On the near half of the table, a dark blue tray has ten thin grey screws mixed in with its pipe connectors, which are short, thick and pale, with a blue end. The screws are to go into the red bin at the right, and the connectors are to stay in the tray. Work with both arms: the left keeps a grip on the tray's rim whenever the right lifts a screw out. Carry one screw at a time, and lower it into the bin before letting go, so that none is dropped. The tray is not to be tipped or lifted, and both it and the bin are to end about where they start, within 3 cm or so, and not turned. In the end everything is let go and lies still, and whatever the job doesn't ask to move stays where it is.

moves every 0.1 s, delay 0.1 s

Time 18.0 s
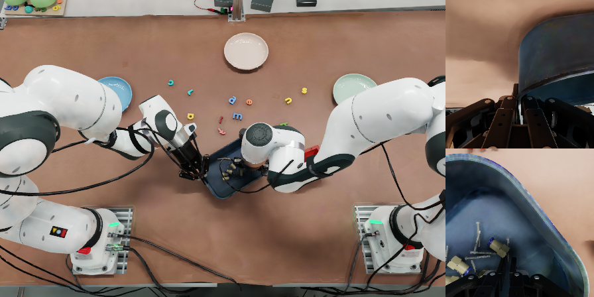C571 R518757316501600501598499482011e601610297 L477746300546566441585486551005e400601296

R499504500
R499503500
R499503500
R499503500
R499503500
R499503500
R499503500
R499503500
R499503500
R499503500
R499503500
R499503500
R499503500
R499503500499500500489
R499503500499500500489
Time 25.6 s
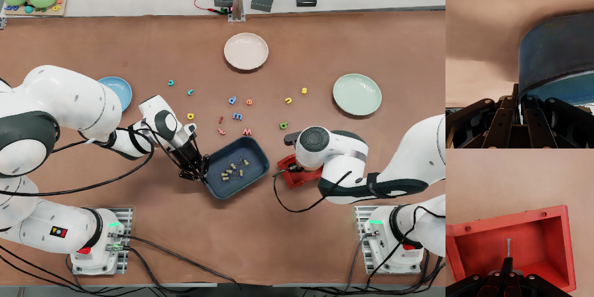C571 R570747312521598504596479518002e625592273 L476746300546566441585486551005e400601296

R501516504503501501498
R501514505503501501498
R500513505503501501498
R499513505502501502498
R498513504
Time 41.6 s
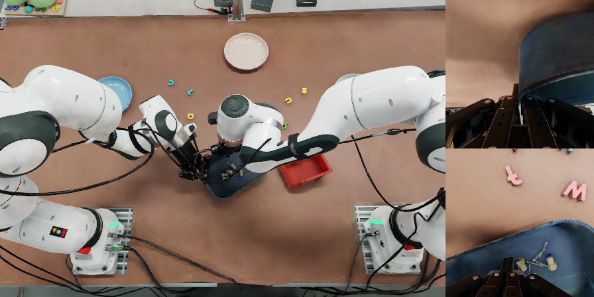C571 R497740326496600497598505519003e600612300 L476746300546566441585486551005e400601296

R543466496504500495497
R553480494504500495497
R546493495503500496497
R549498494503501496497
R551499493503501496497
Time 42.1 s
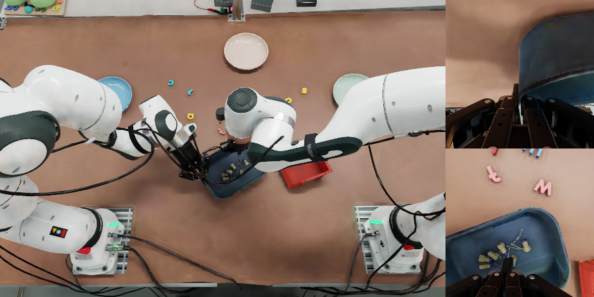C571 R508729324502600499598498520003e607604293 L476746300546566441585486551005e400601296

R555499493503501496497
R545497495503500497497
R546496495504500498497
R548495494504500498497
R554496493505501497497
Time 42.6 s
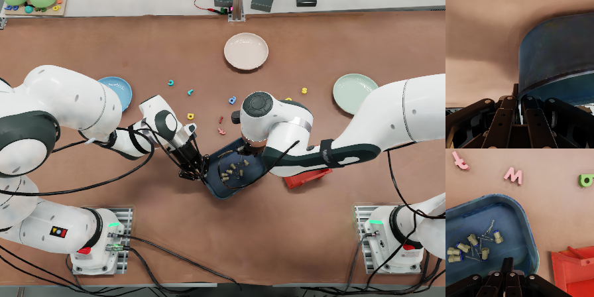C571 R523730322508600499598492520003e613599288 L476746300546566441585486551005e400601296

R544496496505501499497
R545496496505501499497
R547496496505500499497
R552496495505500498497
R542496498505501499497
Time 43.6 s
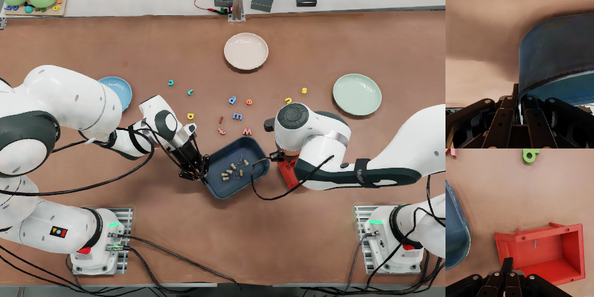C571 R553730317519598501596481520003e625592272 L476746300546566441585486551005e400601296

R540512501506501500498
R536515501505501500498
R530526502504501500498
R524533505505500501498
R517531507505500502498
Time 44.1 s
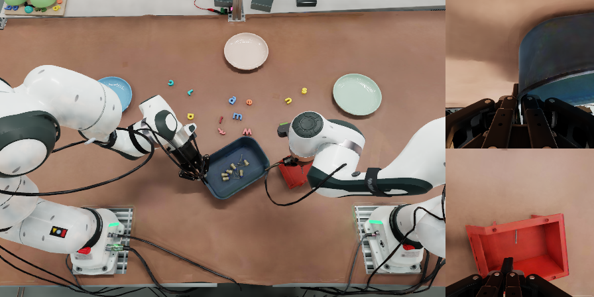C571 R564735315521598502596479519003e627591268 L476746300546566441585486551005e400601296

R511535507504500501498
R506535506503501501498
R503533505503501501498
R501528504503501502498
R501524505503501502498
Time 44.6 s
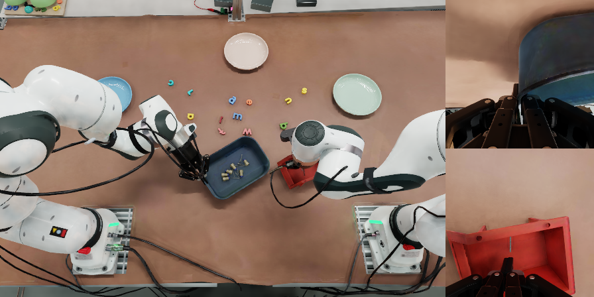C571 R567745315522598504596478520002e624593274 L476746300546566441585486551005e400601296

R500520505503501502498
R500516506503501502498
R500515506503500502498
R499514506503500502498
R499514506503500502498
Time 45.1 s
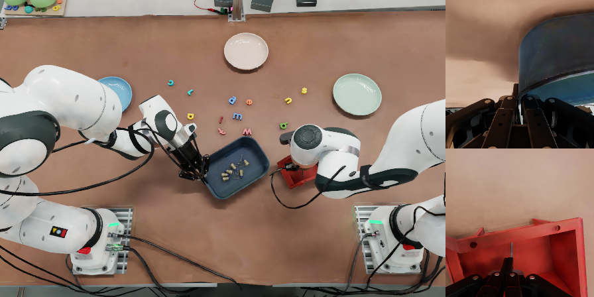C571 R568751315521598504596478520002e622594281 L476746300546566441585486551005e400601296

R498514505503501502498
R498512505503501502498
R497509505502501502498
R497507505502500502498
R497505505503500502498
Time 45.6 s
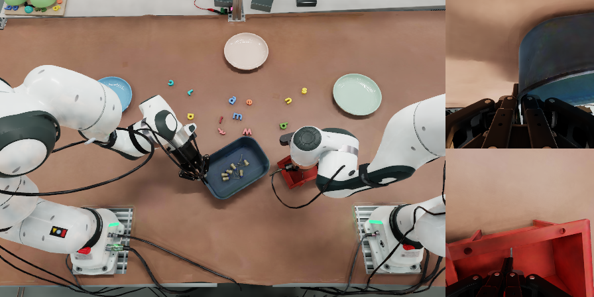C571 R568754315522598504596478519002e620596284 L476746300546566441585486551005e400601296

R497504505503500502498
R498504505503500502498
R498504505503500502498
R498504505503500502498
R498504505503500502498
R498504505503500502498
R498504503
R499504500
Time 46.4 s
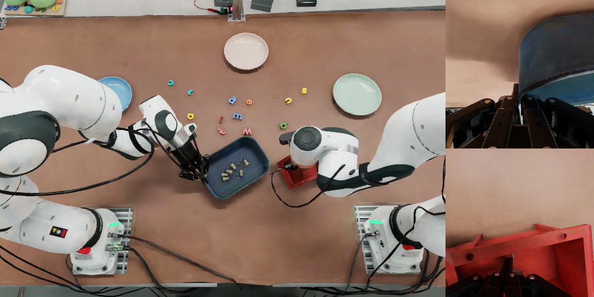C571 R568754317520598505596479519002e620596284 L476746300546566441585486551005e400601296

R500502498
R500501498
hold
hold
hold
hold
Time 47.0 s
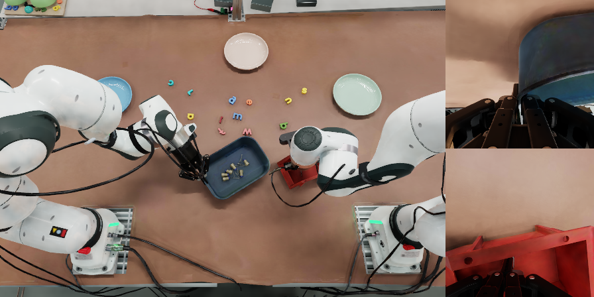C571 R568755317520598505596479519002e620596285 L476746300546566441585486551005e400601296

hold
hold
hold
hold
hold
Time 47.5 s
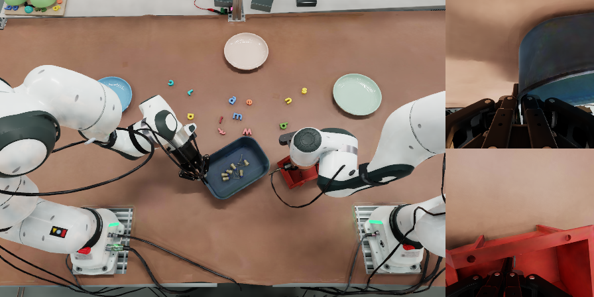C571 R567755316520598506596479519002e620596285 L476746300546566441585486551005e400601296

hold
R501499500500500500515
R501499499500500500515
R501499500500500500515
R501498500
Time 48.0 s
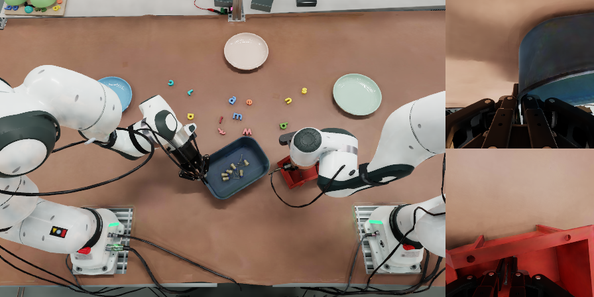C571 R567755316520598506596479519015e620596285 L476746300546566441585486551005e400601296

R501487500
R501475500
R499454500
R497434500
R486435504503502500494
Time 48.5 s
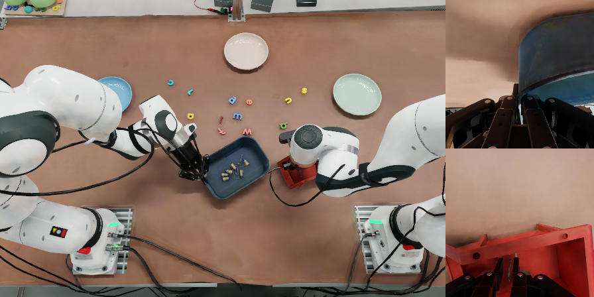C571 R566751317519598504596481518017e621595282 L476746300546566441585486551005e400601296

R474444506506504502494
R466459505505506503494
R459477503503508503500
R454489503502509503500
R451496505502509503500
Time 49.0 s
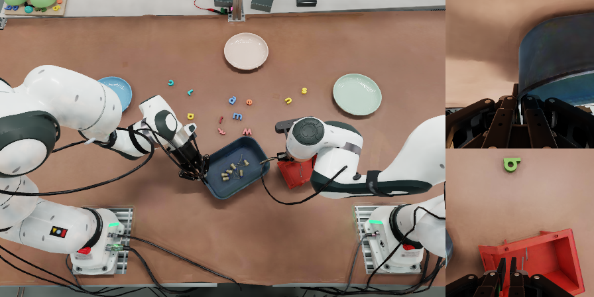C571 R556734320514598513598484511011e626592270 L476746300546566441585486551005e400601296

R462501504500507502500
R460504505500507502500
R457504507501507502500
R450502509502508503500
R459501506501506502500
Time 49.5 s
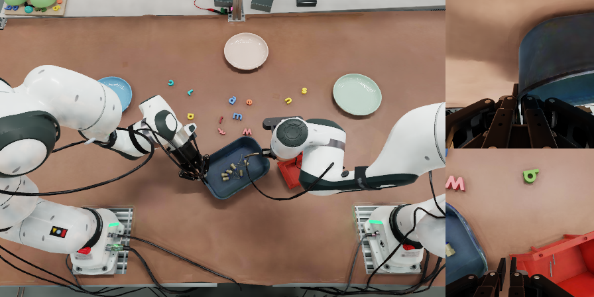C571 R542734323510598517599489500011e621594276 L476746300546566441585486551005e400601296

R458502507501506502500
R457502510502506501500
R453501512503507502500
R462501510501506501500
R463505510502506501500
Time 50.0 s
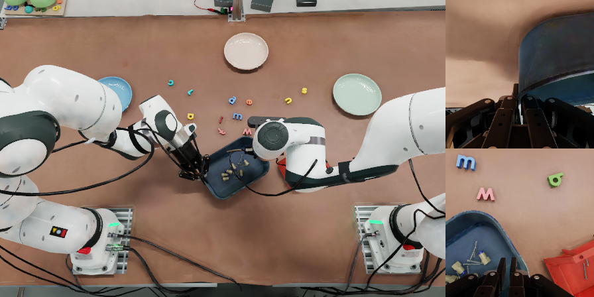C571 R527734325506598521600496493011e615598284 L476746300546566441585486551005e400601296

R465508511503507501500
R466509511503507501500
R470508509502506500500
R476510509501505499500
R482510509501504499500
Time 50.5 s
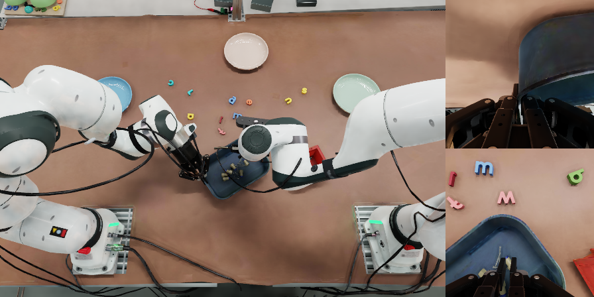C571 R516737327503597524599500485011e608602290 L476746300546566441585486551005e400601296

R486510508501503499500
R489509507
R489508506
R490506506
R491506505
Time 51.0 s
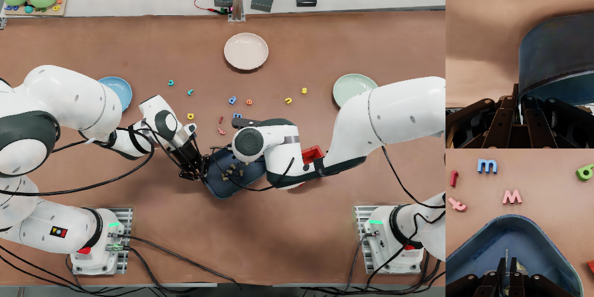C571 R513741328504597525599501483011e604606293 L476746300546566441585486551005e400601296

R492506505
R493506505
R493503505
R493501504
R493499504
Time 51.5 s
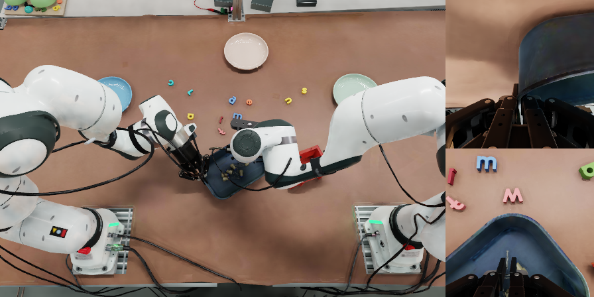C571 R512744328504597525599500483011e603607294 L476746300546566441585486551005e400601296

R493499504
R494499504
R494499505
R494499505
R494499504
R494499504
R494499504
R494499504
R494499504
R494499504
R496500503
hold
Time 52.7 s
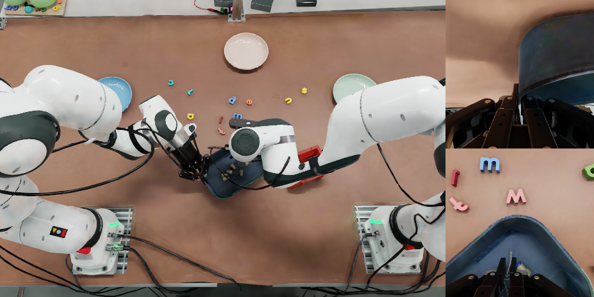C571 R511744329504597525598501482011e602608295 L476746300546566441585486551005e400601296

hold
R502499500
R502498500
R501498500
hold
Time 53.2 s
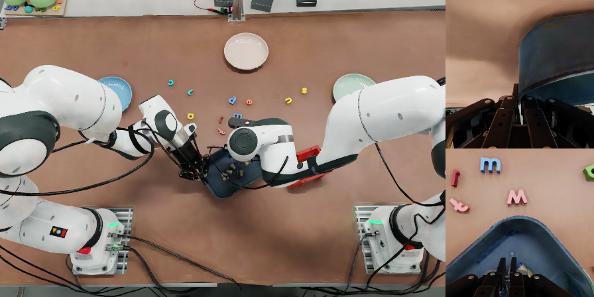C571 R510744329505597525598500482011e602608295 L476746300546566441585486551005e400601296

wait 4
R500505501
R498511503
R498518504
R498522506
R498522506
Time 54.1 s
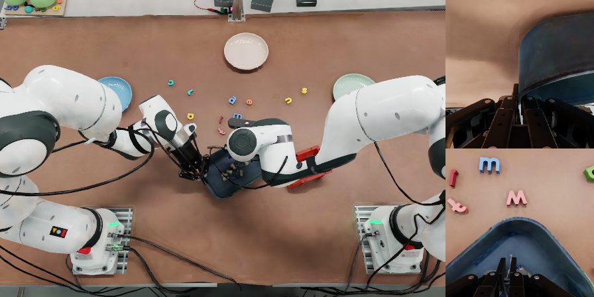C571 R511746330506596526599499483011e601609296 L476746300546566441585486551005e400601296

R497520505
R496516504
R495513503
R495510502
R496509501
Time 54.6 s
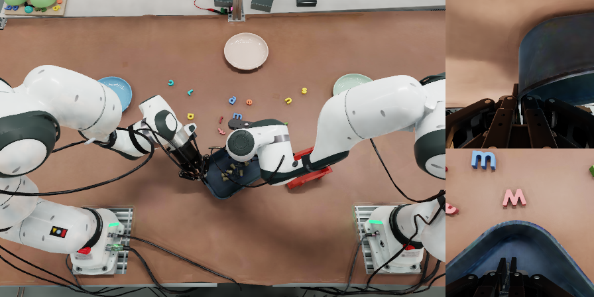C571 R512752332507596525598497483011e598613299 L476746300546566441585486551005e400601296

R497509501
R497509501
R497508501
R496506501
R496504500
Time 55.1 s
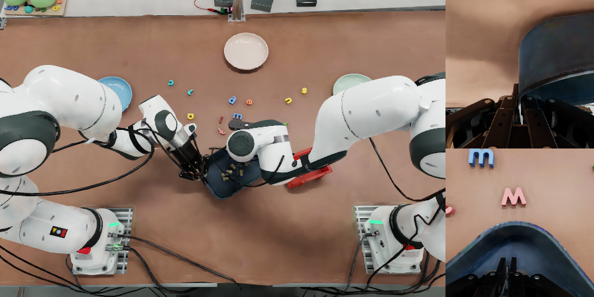C571 R512755332507596526598497483011e597614299 L476746300546566441585486551005e400601296

R495503500
R495502500
R496502500
R496502500
R496502500
R496502500
R496502500
R498503500
R499502500
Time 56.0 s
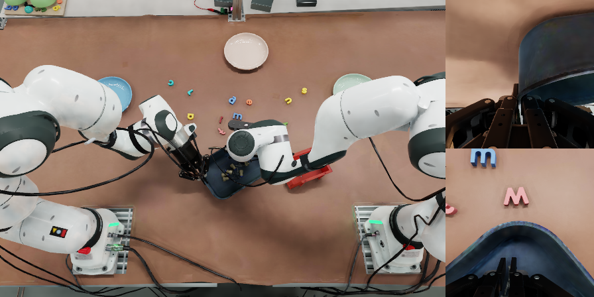C571 R511755332506597525598499482011e597614300 L476746300546566441585486551005e400601296

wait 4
R501501499
R502502499
R502504499
R503505500
R503505499
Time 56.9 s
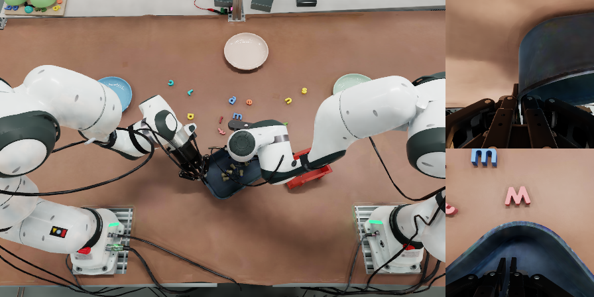C571 R511756333505597525598500482011e597615300 L476746300546566441585486551005e400601296

R503505499
R502504498
R502503498
R502502498
R502501498
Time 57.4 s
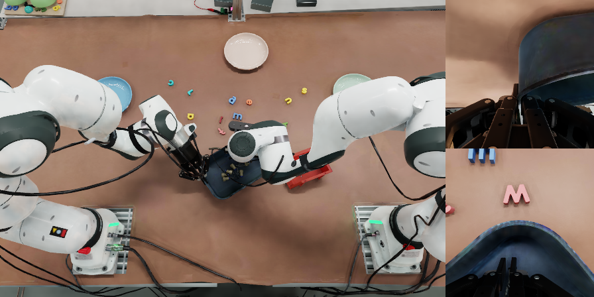C571 R511757333505597525598500482011e596615300 L476746300546566441585486551005e400601296

R502501499
R502501499
R502501499
R502501499
R502501499500500500489
R502501499500500500489
R502501499500500500489
R502500499
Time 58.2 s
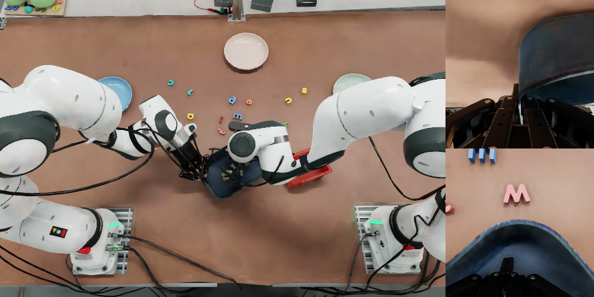C571 R511758332505597526598500482004e596615300 L476746300546566441585486551005e400601296

R502500499
R502500499
R502500499
R502500499
R502500499
R502500499
R502500499
R502500499
R502500499
R502500499
R502494498
R501489498
R501476495
R500463492
R499451488
R502445486
R505453488
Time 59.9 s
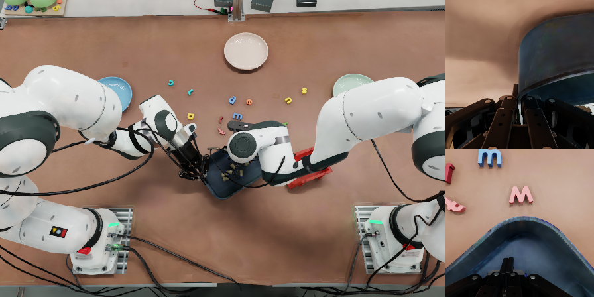C571 R509751331503596527598502482004e598612298 L476746300546566441585486551005e400601296

R508465492498500497496
R508482496497500497496
R505494500497500497496
R503501501496500498496
R500503502496500498496
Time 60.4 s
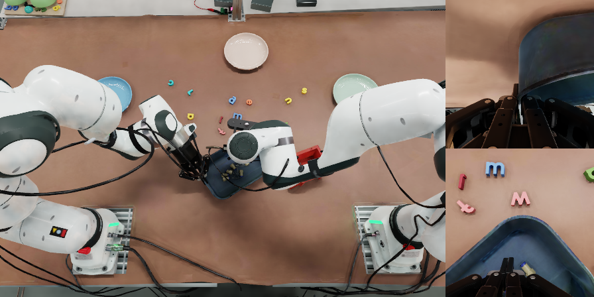C571 R509742329503596528598502482004e601607293 L476746300546566441585486551005e400601296

R498505503496500498496
R496505503496499498496
R495503503497499498496
R494500504497499499496
R493498504
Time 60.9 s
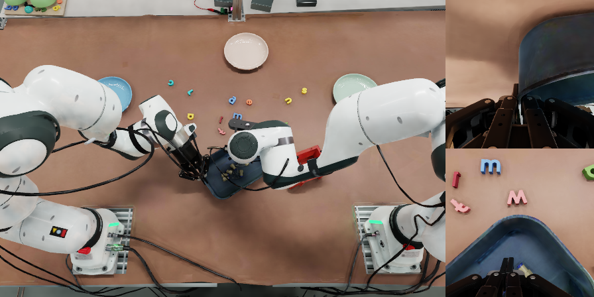C571 R510744329504596527598501482004e601608294 L476746300546566441585486551005e400601296

R493497505
R493497504
R493497504
R493497504
R493497504
R493497504
R493498504
R495500501
R497501499
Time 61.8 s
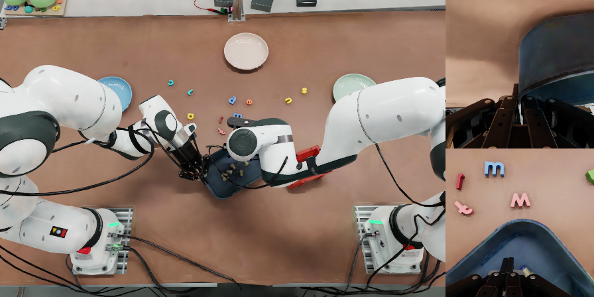C571 R509743331504596527598501483004e601608295 L476746300546566441585486551005e400601296

R499501497
R500500496
R500500496
R500499496
R500499496
R500499496
R500499496
R500499496
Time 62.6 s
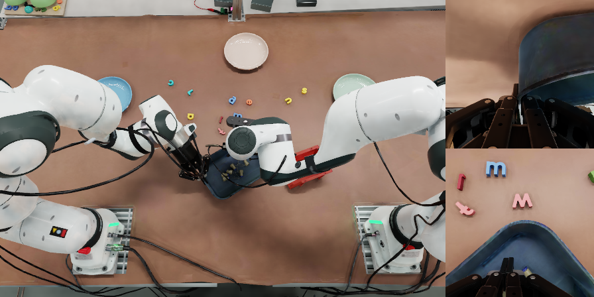C571 R509744331504596526598501483004e601609295 L476746300546566441585486551005e400601296

R500499497
hold
hold
hold
hold
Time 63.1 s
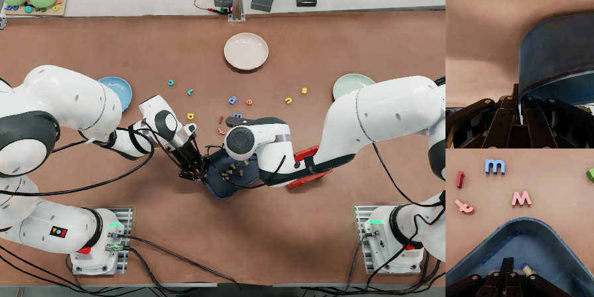C571 R509744330505597525598500482004e601609295 L476746300546566441585486551005e400601296

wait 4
R500490500499499499496
R501481500498497498496
R511467498496494496496
R523456496495492495496
R538458494496491495496
R549464493497492495496
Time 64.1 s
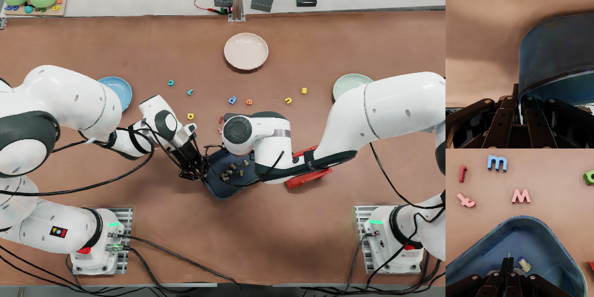C571 R510737329507598518599495489004e604607295 L476746300546566441585486551005e400601296

R558475490498493495496
R563485487499493495496
R564491487499494495496
R564493487500494496496
R563494488500495497496
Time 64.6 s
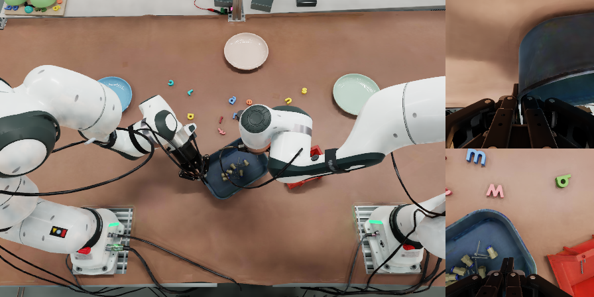C571 R525730325512599512599488500004e614599287 L476746300546566441585486551005e400601296

R562494489500495497496
R561494490500494498496
R560494491500494498496
R559495491500494498496
R558495492501494499496
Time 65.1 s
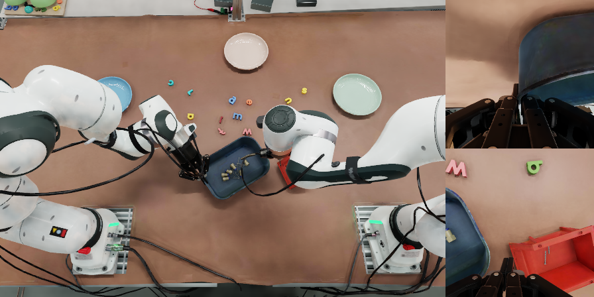C571 R545730320518598506598482509004e621594277 L476746300546566441585486551005e400601296

R555505494501495499496
R552514496502496499496
R541516499502497500496
R531526501
R523532503503500502496
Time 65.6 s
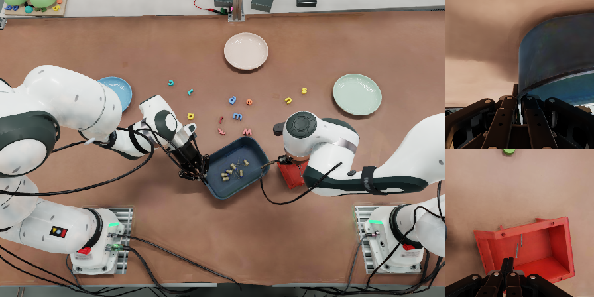C571 R560734316522598504596478517004e626592270 L476746300546566441585486551005e400601296

R517530504503500502496
R512533506503500501496
R508532506504501501496
R505531506504501501496
R505526505503501501496
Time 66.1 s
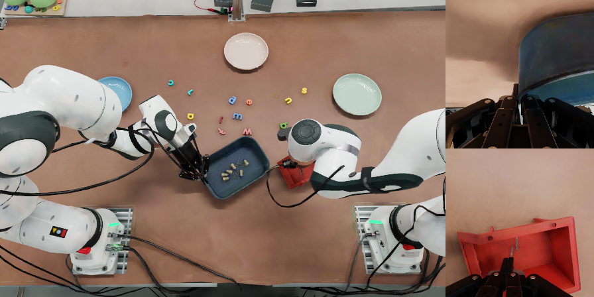C571 R564744315521598504596479518004e624593275 L476746300546566441585486551005e400601296

R504522505503501501496
R504517506503501501496
R502514507504501502496
R501513507504501502496
R501512507504501502496
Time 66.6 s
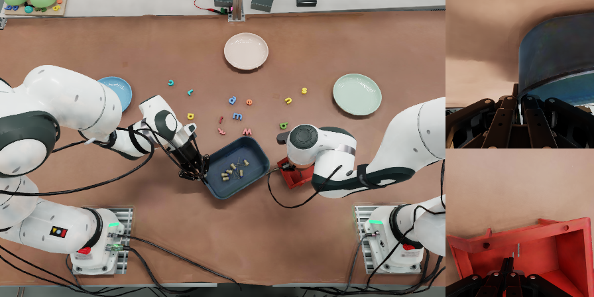C571 R565751315521598504596478518004e621595282 L476746300546566441585486551005e400601296

R501512506503501501496
R501513506503501501496
R500510506503501501496
R500508506503501502496
R499505505503501502496
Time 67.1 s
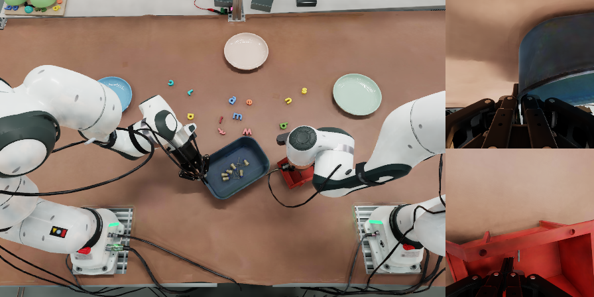C571 R565754315522598503596478518004e620596285 L476746300546566441585486551005e400601296

R500503506504501502496
R500503506504501502496
R500502506504501502496
R501502505504501501496
R501503505504501501496
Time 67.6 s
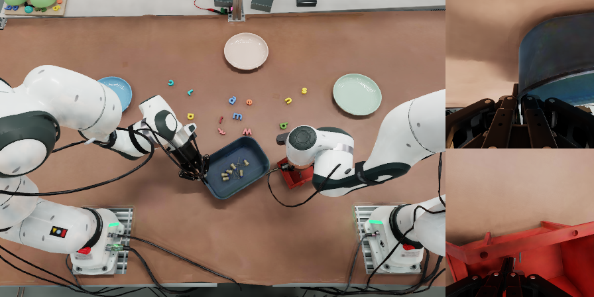C571 R565754315521598503596479517004e619597286 L476746300546566441585486551005e400601296

R501503505504500501496
R501503505503500501496
R501503505503500501496
R501503505503501501496
R501503505503501501496
R501503505503501501496
R501502504503500501514
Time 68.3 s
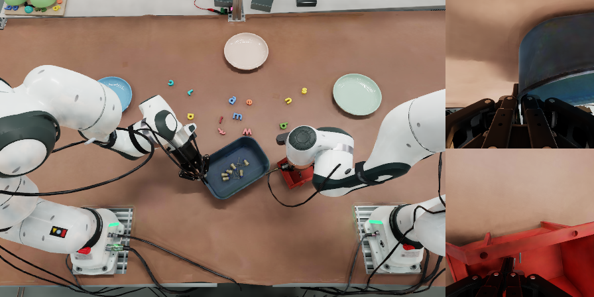C571 R565754315521598504596479517004e619597286 L476746300546566441585486551005e400601296

R501502504503500501513
R501502503503500501513
R500502503503500501500
R500490503503500501500
R500478502503500501500
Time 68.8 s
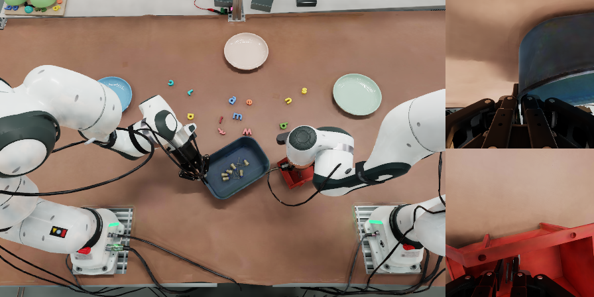C571 R565754316521598504596478517017e620596285 L476746300546566441585486551005e400601296

R498457502
R497437502
R487437506504503502494
R477446509505506503494
R470461508504508504494
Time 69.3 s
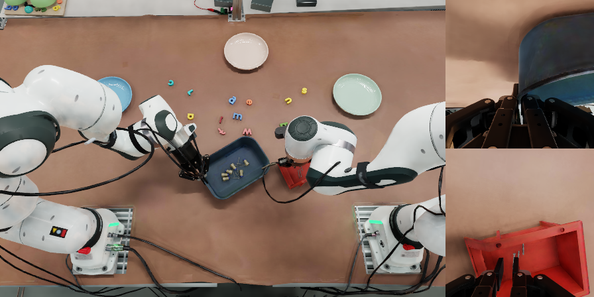C571 R560742317519598503597481515014e623593277 L476746300546566441585486551005e400601296

R464479506501509504500
R458491505499511505500
R454499504498512505500
R464503501498509503500
R463505501498509503500
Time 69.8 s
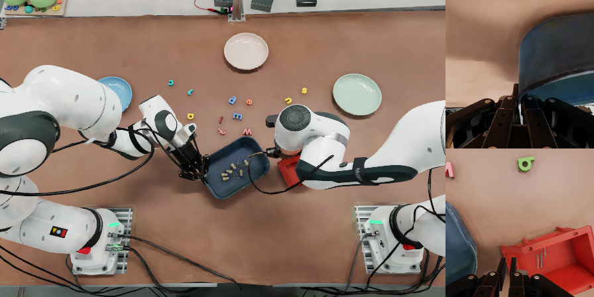C571 R546733321513599505599487504011e623593276 L476746300546566441585486551005e400601296

R460504503498509503500
R455502507500510503500
R465501507500508502500
R464502508501508501500
R462503510501508501500
